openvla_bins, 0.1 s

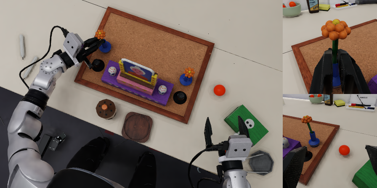R 223 73 701, -4 -90 43, 100 -3 2, 81. L -131 -169 818, 78 -55 29, 61 77 -18, 7. Camera 849, 0 -22 -97

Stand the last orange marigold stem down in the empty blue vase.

128 128 128 128 128 128 255 128 128 128 128 128 128 146
